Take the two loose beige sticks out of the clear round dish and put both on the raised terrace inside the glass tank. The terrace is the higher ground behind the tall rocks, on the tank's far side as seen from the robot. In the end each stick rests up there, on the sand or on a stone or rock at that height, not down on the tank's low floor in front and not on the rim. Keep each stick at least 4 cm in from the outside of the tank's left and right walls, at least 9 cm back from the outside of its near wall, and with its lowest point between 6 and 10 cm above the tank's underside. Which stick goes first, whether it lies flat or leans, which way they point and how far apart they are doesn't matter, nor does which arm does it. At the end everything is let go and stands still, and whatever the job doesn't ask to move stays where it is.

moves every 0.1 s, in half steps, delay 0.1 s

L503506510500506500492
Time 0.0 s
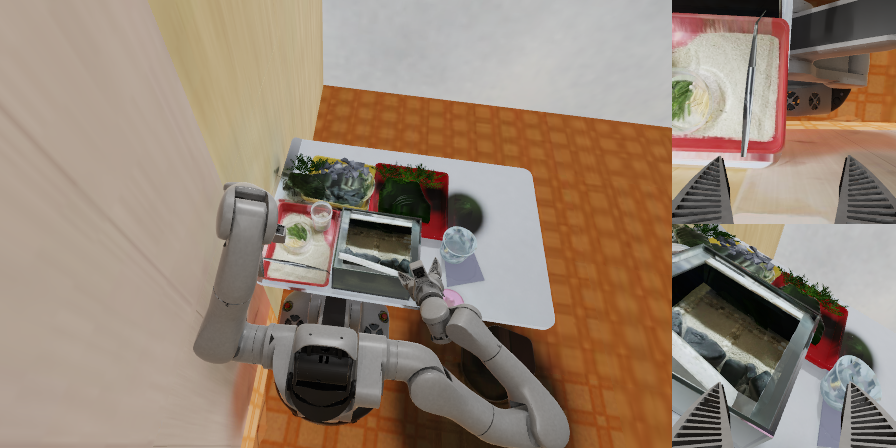C558 R581781380508565575591464522119e625744262 L450791387504600500493500400119e478646338

L508512519500514500492
L513516525500516500500e478502520
L510512515500510498500e473494513
L504510518502508498485
L506514521500512500485
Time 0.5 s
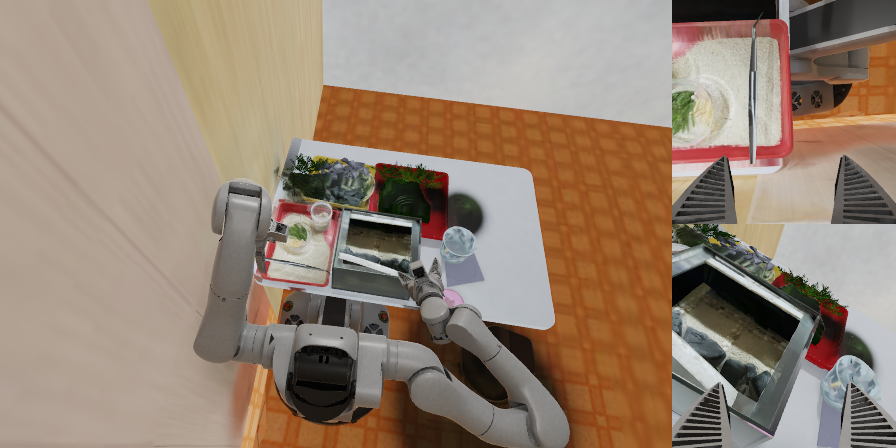C558 R581781380508565575591464522119e625744262 L452793391504600500484500401106e475647341

L510516523500516500494
L512516521500518500500
L514516523500516498500
L512512515500510498500
L509514513500510500486
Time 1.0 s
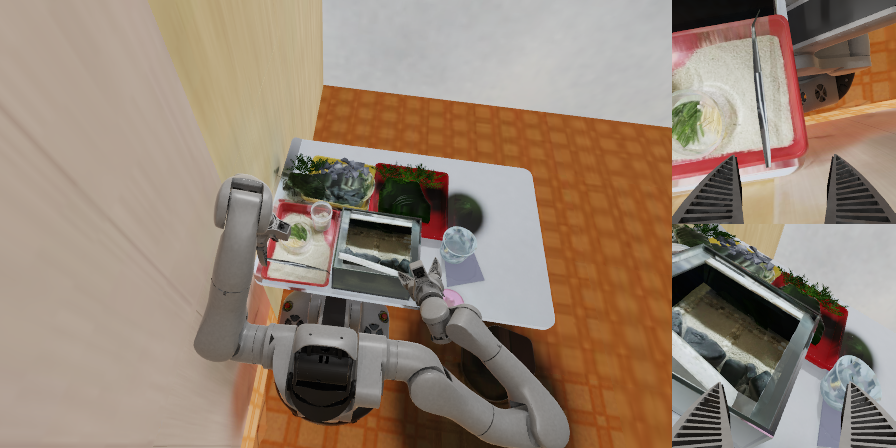C558 R581781380508565575591464522119e625744262 L453796397504600500472501404094e475650346

L512516519500514500486
L512516523500518498494e494514521
L512518523500518498500
L514518523500516498500
L511512513500510500500
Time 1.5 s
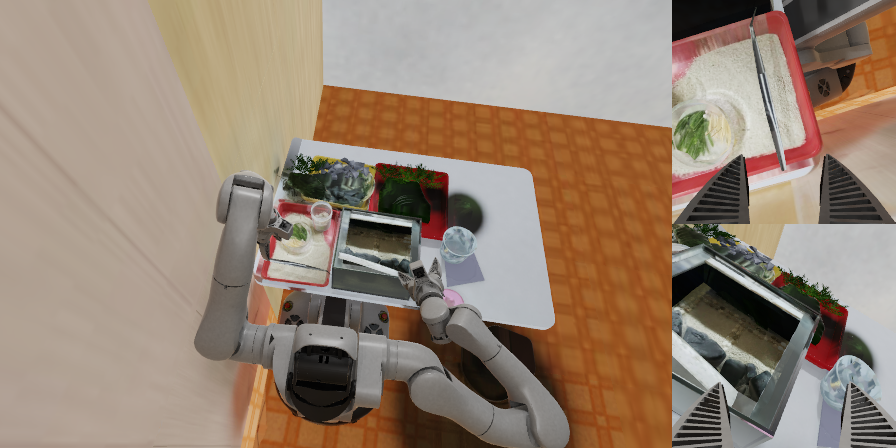C558 R581781380508565575591464522119e625744262 L455800402504600499460501408079e474654350

L511512513500510500486
L510516519500514500486
L512518521500516498494
L514520521500516498500
L514520521500516498500
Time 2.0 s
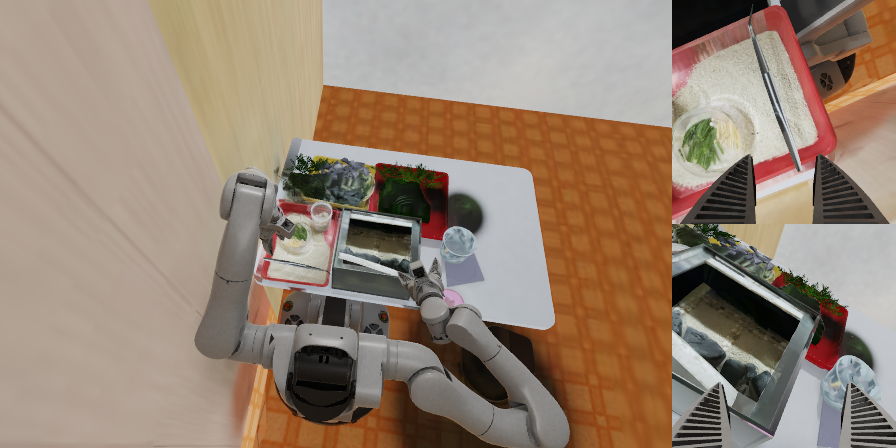C558 R581781380508565575591464522119e625744262 L456803407503600500451501413063e474657354

L511512511500512498500
L511512511500512500486e513522511
L512516519500514500486e514528515
L510520521500516500494
L510520519500516500500
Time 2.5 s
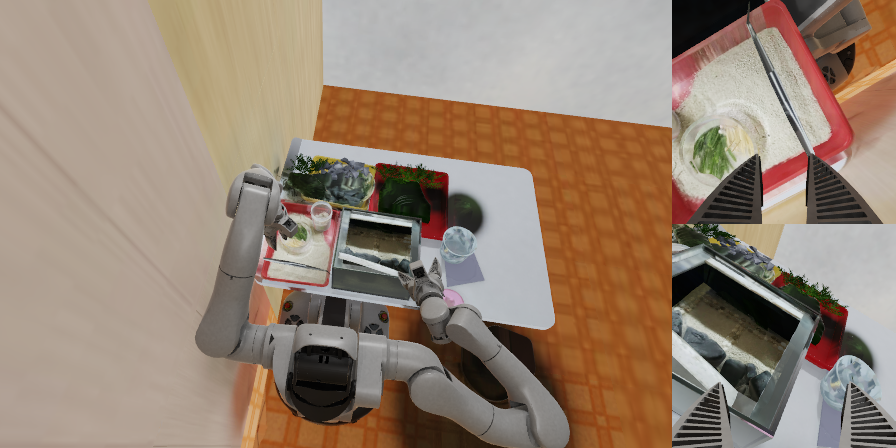C558 R581781380508565575591464522119e625744262 L459806412503600500440502420048e476662358

L510520519500516500500
L509514511498512498500
L511514511498512498483
L510518515500514500482e509526513
L512520517500516500493e512532515
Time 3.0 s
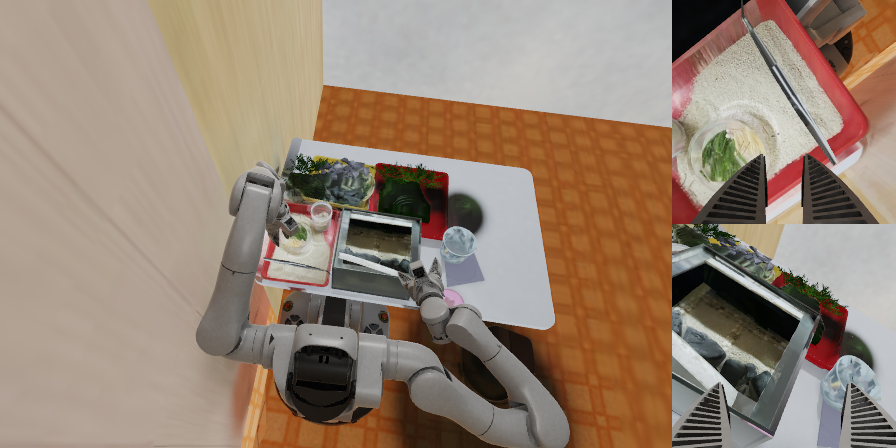C558 R581781380508565575591464522119e625744262 L460810416503600499432502427038e476667361

L512522517500516500500
L512522519500516498500
L507514509498510498500
L507514509498510500500
L505518514500514500500
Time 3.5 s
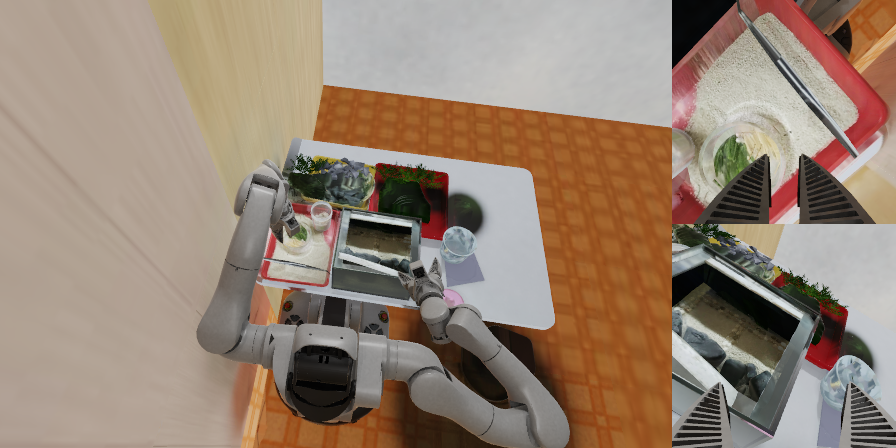C558 R581781380508565575591464522119e625744262 L463814422504600500423502437029e477674365

L510522517500516500500
L512524517500516500500e507536513
L514524515500516498500e509538513
L509516505498512500500
L507516505498510500500
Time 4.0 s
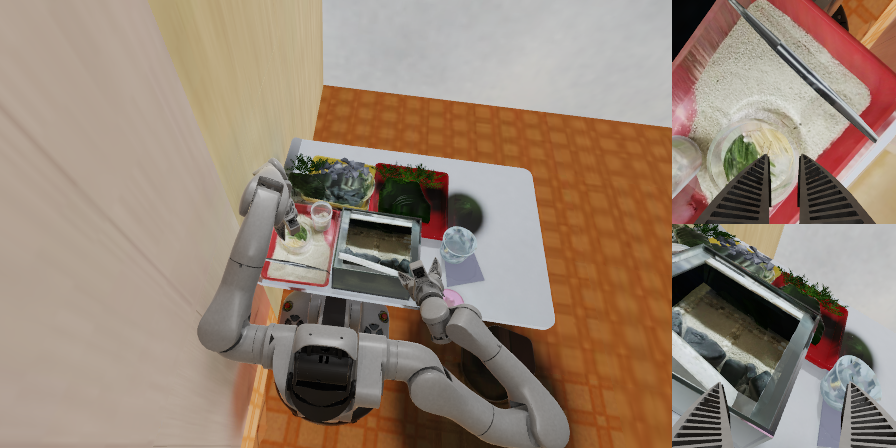C558 R581781380508565575591464522119e625744262 L465818427503600500415503447029e478680368

L505518510498512500500
L507520509500512500500
L509520507500512500500
L507516507498510500500
L509516505498510498500
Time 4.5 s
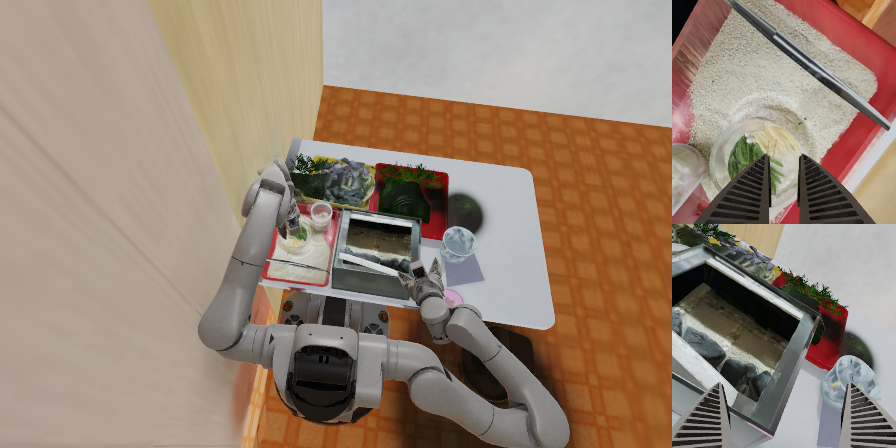C558 R581781380508565575591464522119e625744262 L466822429502600500411502455029e478685369

L504514504500508498500
L506514503500506498500
L506510501498506500500e508518501
L506510499e510518501
L508510499500506500500
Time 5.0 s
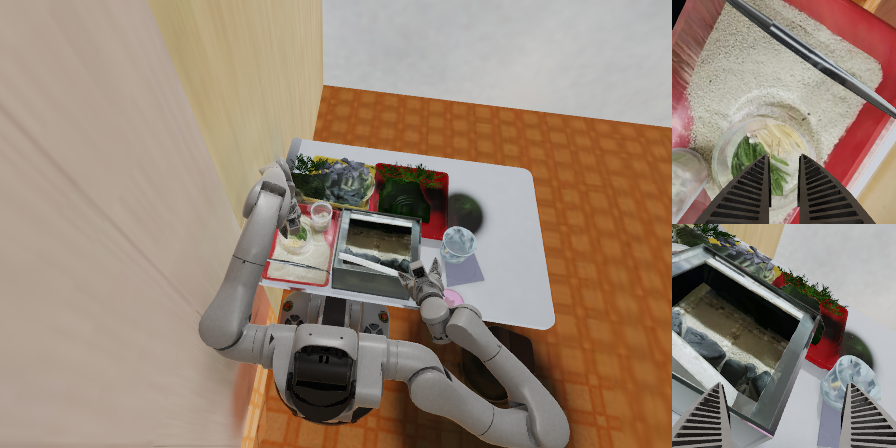C558 R581781380508565575591464522119e625744262 L466825432503600499408502461029e478689371

L506510499500506498500
L502510500500506500500
L502510500
L502508500500504500500
L502506502
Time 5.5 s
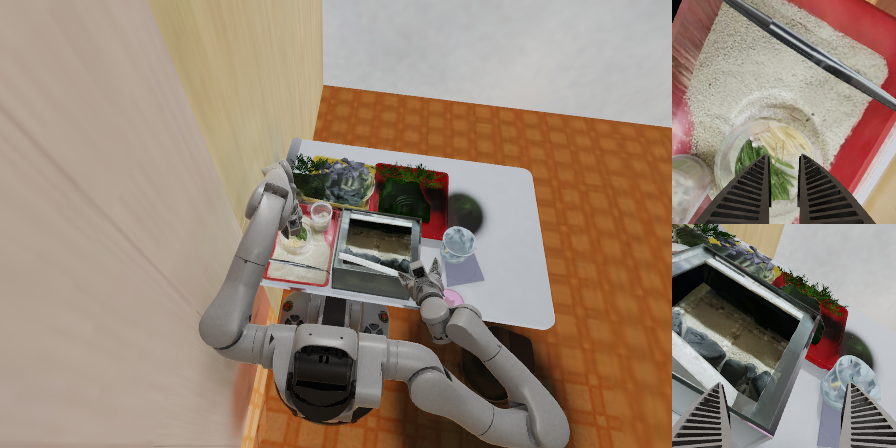C558 R581781380508565575591464522119e625744262 L468826432503600500407503464029e478691371

L502506502500504500500
L502506500
L502508500
L502506500498504500500
L502506498
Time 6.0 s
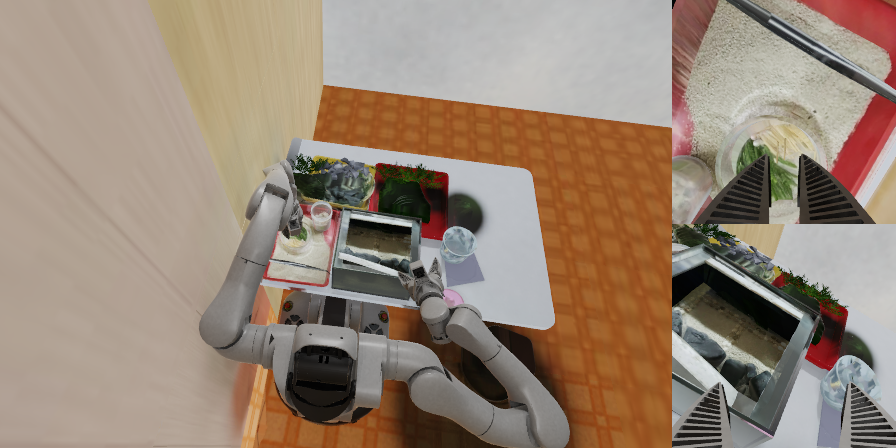C558 R581781380508565575591464522119e625744262 L468828433503600500406503467029e478693372

L500506496498504500500
L500508498
L502506498
L502506498500504500500
L502506498
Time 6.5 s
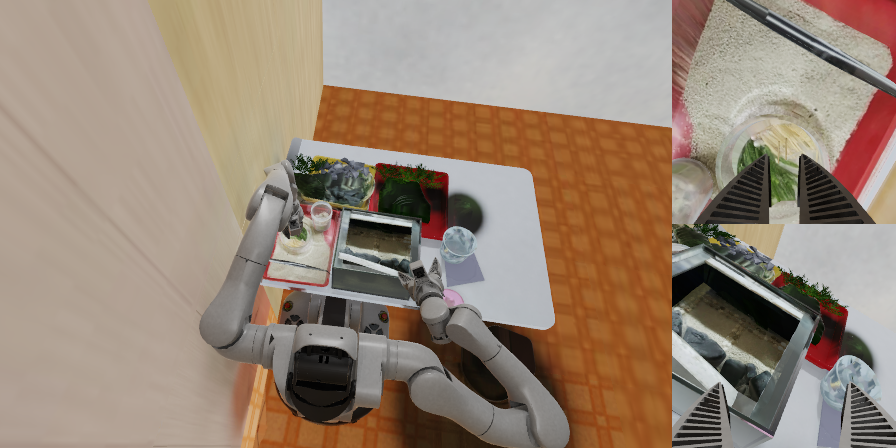C558 R581781380508565575591464522119e625744262 L468829433503600499405503469029e478694372

L502506498
L502504498
hold
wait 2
L500510500500500500495
L500518502500500500495
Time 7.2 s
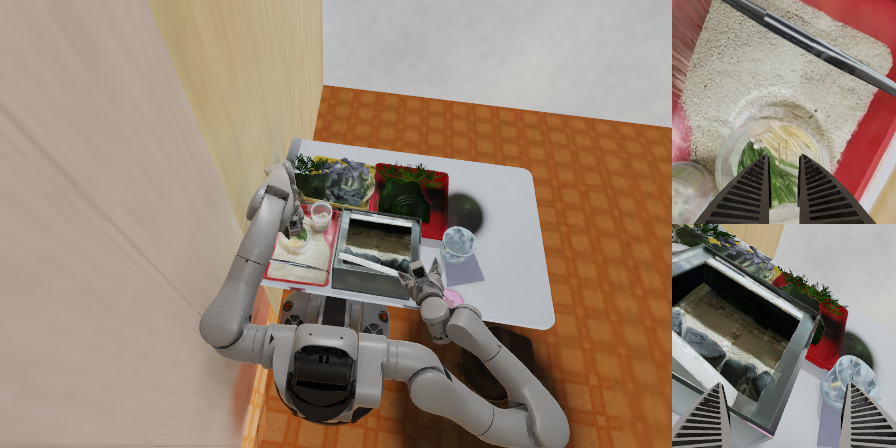C558 R581781380508565575591464522119e625744262 L469830433503600499405502470028e478695372

L500520504500500500495
L500518504500500500495
L498516504500500500495
L498514504
L498512504
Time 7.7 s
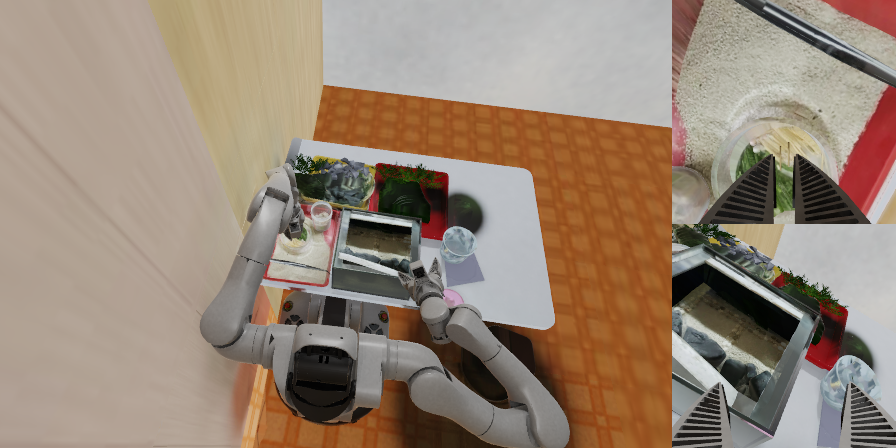C558 R581781380508565575591464522119e625744262 L469834434503600499404503471018e478698373

L498508502
L498508502
L498508502
L500508502
L500508502
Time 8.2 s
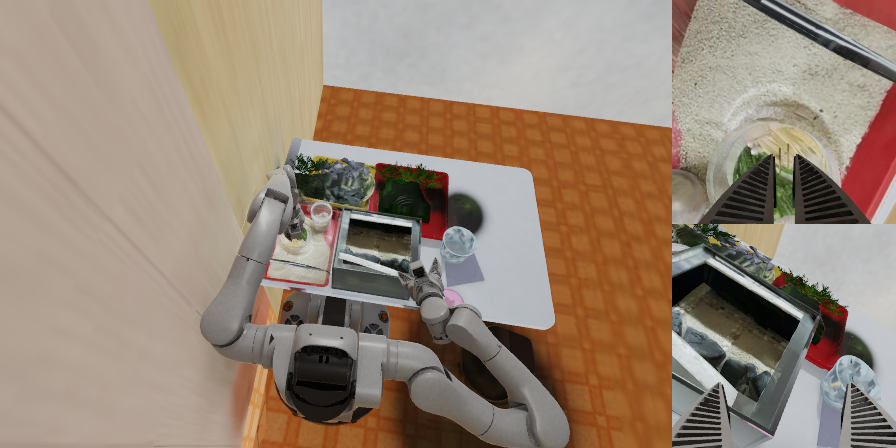C558 R581781380508565575591464522119e625744262 L469836434503600499404502471018e478700373

L500508502
L500506502
L500506502
L500506502
L500506502
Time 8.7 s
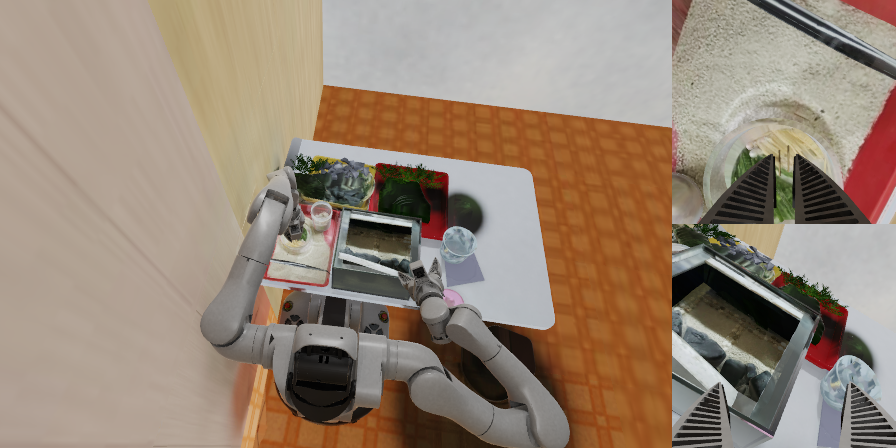C558 R581781380508565575591464522119e625744262 L469838434503600499404502471018e478702373

L500506502
L500504502
L500504502
L500504504e504512500
L500504504e504512500
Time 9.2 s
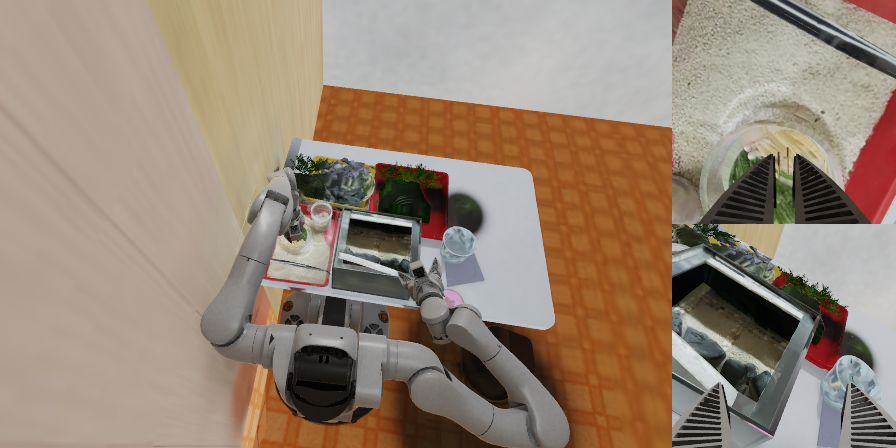C558 R581781380508565575591464522119e625744262 L469839434502600499404502471018e477702374

L506506495
L504506496
L502506498
L502504498500500498495
L502502498500500498495
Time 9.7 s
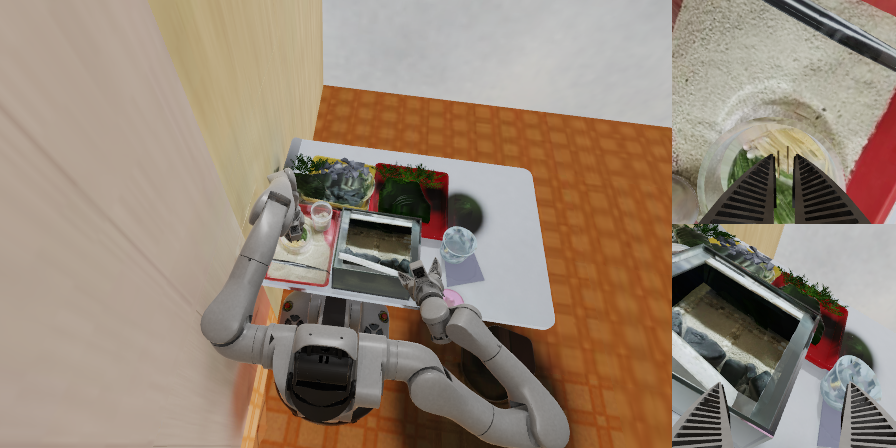C558 R581781380508565575591464522119e625744262 L469840434503600500404502471018e478704373

L502502498500498500495
L502500500500500500495
L502498500500500500495
L500498500500500500495
hold
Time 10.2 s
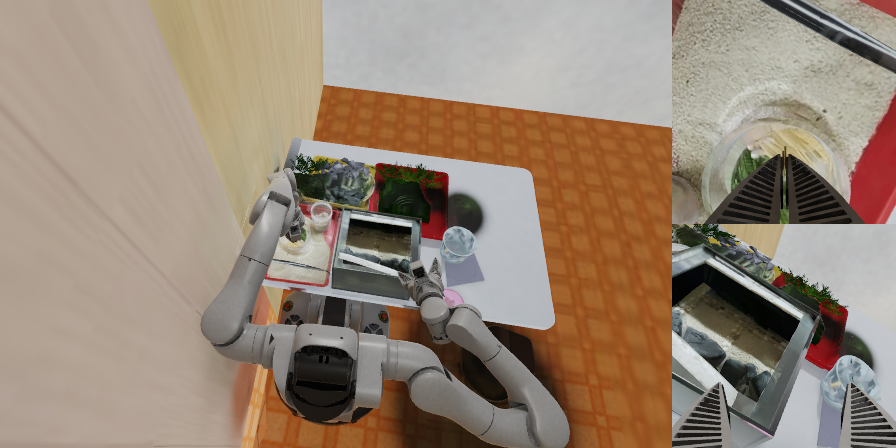C558 R581781380508565575591464522119e625744262 L469840434503600499404502471003e478704373

hold
hold
hold
L500500500500500500508
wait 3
L500488498
L502476498
L502478500
L506478499
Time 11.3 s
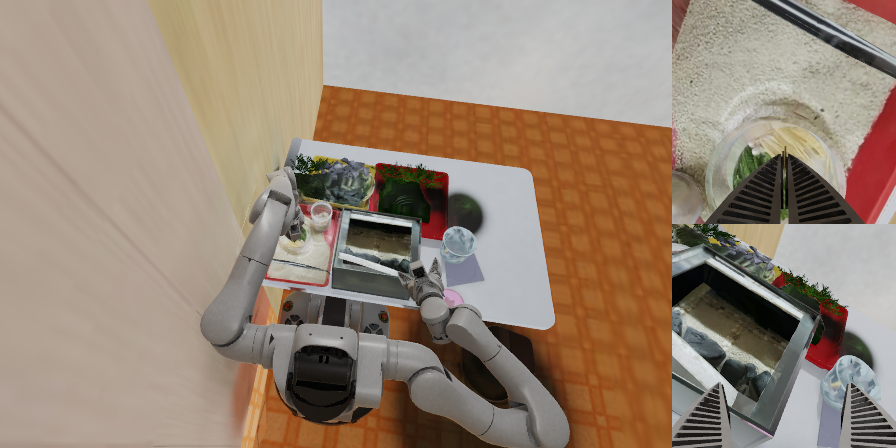C558 R581781380508565575591464522119e625744262 L469837434503600500404502470003e479702373

L508474497
L510470497500502498500
L510470497
L510470497
L508480497498502498500
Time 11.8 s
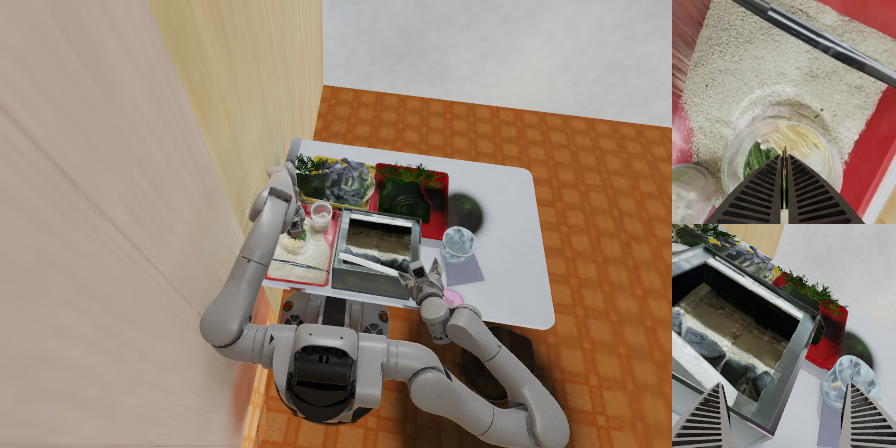C558 R581781380508565575591464522119e625744262 L470831434503600500404503471003e479697372

L510482497498504498500
L512478497500504498500
L514474497500506496500
L516472496500506496500
L516472496500504498500
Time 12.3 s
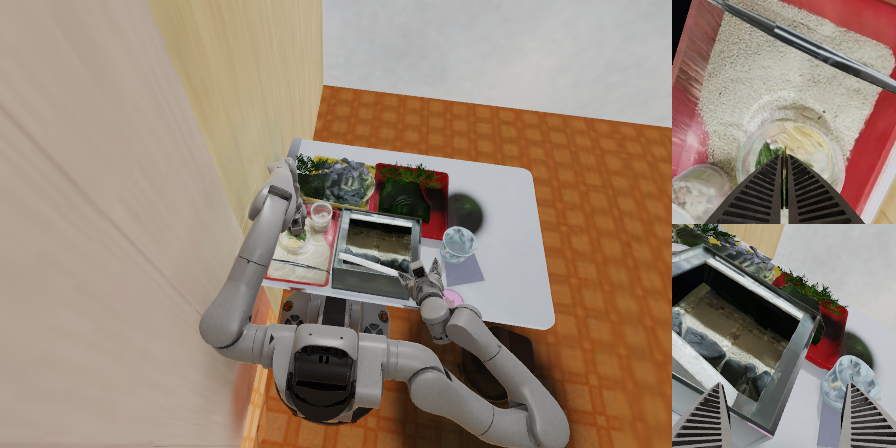C558 R581781380508565575591464522119e625744262 L473825433505600499403505475003e480694371

L516472496500506498500
L516472496500506496500
L512480497
L512482497500504498500
L518480494
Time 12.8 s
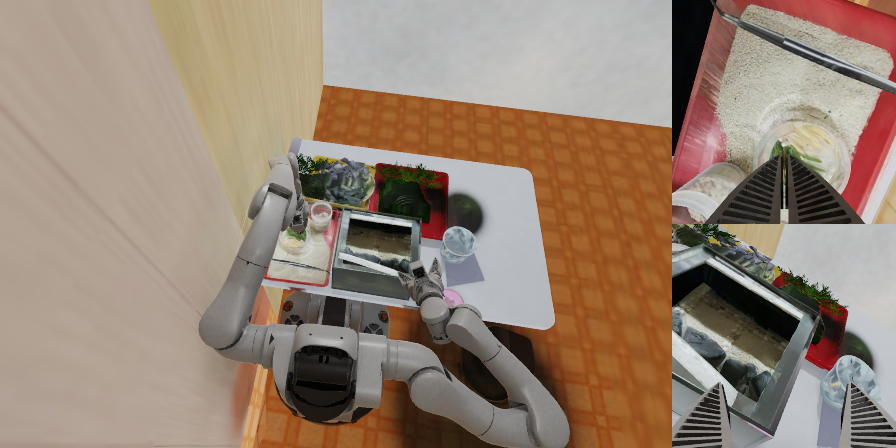C558 R581781380508565575591464522119e625744262 L476819433507600499403507479003e481690370

L521476494500506498500
L521476494500506496500
L520476496500506496500
L520476494500506496500
L520474496500506498500
